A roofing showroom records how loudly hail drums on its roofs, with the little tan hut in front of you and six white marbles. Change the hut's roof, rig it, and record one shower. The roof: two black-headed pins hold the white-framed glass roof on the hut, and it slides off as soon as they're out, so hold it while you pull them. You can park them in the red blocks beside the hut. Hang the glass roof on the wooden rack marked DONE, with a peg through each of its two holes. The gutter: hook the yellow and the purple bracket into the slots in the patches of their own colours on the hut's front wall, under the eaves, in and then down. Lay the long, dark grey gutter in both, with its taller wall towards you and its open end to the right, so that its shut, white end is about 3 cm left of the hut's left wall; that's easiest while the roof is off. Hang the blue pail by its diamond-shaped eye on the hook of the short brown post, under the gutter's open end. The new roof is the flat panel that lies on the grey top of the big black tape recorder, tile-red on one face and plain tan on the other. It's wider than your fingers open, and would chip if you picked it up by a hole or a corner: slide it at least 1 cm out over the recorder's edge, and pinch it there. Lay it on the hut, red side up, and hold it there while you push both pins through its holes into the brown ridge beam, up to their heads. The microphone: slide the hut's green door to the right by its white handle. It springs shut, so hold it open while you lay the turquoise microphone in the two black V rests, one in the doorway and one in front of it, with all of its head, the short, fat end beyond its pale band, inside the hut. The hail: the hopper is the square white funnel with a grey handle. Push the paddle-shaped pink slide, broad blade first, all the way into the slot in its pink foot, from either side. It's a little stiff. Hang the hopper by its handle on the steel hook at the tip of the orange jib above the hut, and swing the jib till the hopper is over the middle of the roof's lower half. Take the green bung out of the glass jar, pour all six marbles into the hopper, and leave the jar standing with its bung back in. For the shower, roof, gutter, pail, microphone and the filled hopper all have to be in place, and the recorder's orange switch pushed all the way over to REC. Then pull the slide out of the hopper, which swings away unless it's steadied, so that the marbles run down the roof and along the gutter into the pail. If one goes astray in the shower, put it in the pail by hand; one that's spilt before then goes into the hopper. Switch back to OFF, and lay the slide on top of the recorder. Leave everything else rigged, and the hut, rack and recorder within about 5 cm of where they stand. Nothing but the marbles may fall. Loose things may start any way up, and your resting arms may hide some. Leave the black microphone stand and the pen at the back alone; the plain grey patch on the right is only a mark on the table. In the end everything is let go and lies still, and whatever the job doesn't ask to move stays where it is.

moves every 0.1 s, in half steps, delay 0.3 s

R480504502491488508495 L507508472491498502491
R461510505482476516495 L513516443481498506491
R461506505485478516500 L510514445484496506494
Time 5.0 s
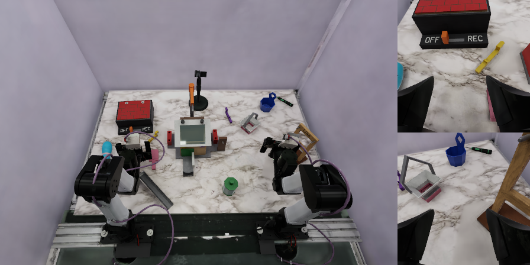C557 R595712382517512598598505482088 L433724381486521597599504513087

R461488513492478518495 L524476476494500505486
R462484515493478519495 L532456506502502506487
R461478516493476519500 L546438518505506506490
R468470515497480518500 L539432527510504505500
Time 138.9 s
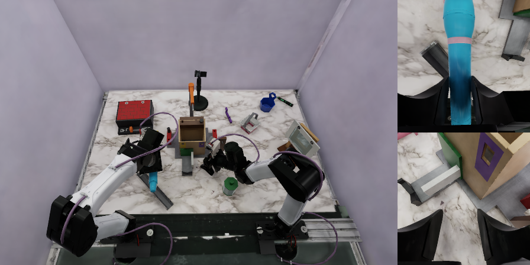C557 R512729365424545547553501585057 L460711344495590543598498518034

R501496501503494503500 L562488488521494511490
R501496504 L553488493518496508490
R501494504503496503500 L547492493521494506490
R500494506 L549494492523496501490
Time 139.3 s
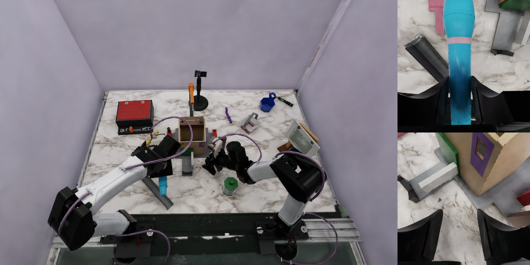C557 R514729365424545547553501585057 L470711340492588547599500517034

R500494506 L563498487525500502490
R500494506 L557500489521500500490
R500494506 L544516493520500501490
R500494506 L530522498518502503490
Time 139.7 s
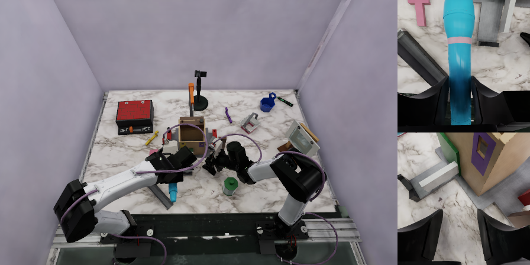C557 R514729365424545546552501585057 L480712336493585552599500513034

R500494506 L523530496515504505490
R500494506 L512528495512504508490
R498496504 L508522515508502506490
R497496503 L505512530510500505490
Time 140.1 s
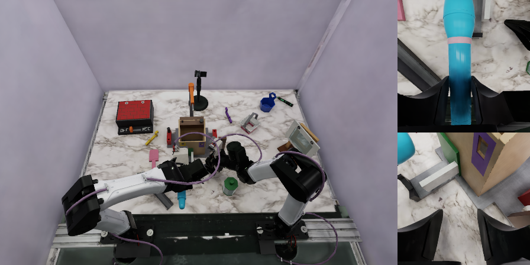C557 R514729365423545546552501585057 L489715331496582556600499508034

L503512537507502505490
L501510534505502506490
L499508533505502506490
L501506528505502506490
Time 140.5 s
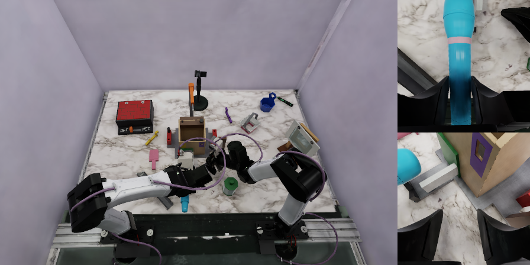C557 R514728365423544546551501586057 L492719331498582557600499505034

L501504528504502504490
L501504528
L503500527
L503498521
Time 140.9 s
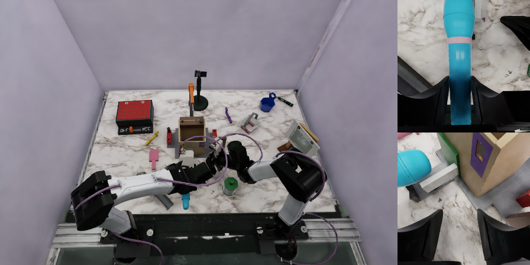C557 R514728365423544546551501586057 L492721334497582558600500505034

L503496516
L502494514
L502492514
L501494513
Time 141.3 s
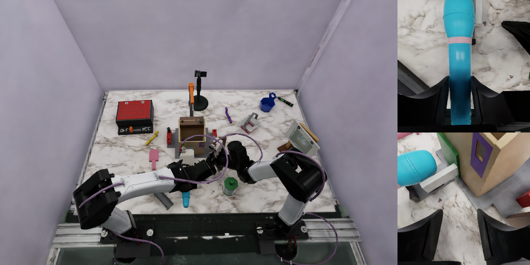C557 R514728365422544546551501586057 L492722336496582558600501505034

L501494513
L501494513
L501494513
L501494513
L501492513
L502492509
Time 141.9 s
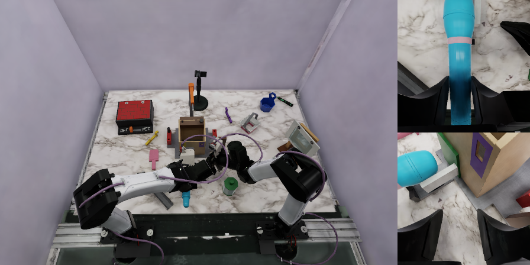C557 R514728365422544546551501586057 L492722336496582558600501505034

L504492507
L501494504
L501494504
L501494504
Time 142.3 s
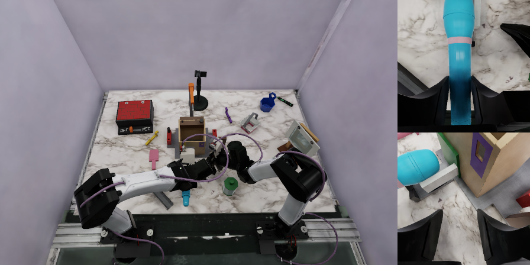C557 R514728365422544546551501586057 L492722337496581558600502505034

L501494504
L501494504
L501494504
L501494504
L500496503
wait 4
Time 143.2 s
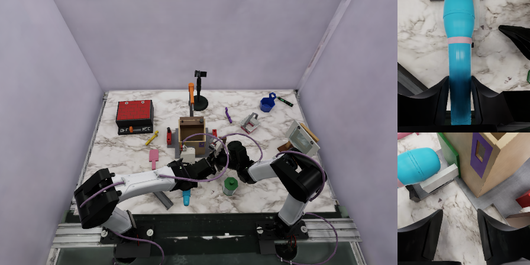C557 R514728365422544546551501586057 L493721337496581559600501505034

R494498490500506500500 L482494497
R486492481500510497500 L466488492
R479488473500514497500 L448482490
R474484464499516499500 L432478483
R472482471497518500500 L422484478
R474486480497518500500 L424492474495498507490
R485494489494514500500 L442504477494500508490
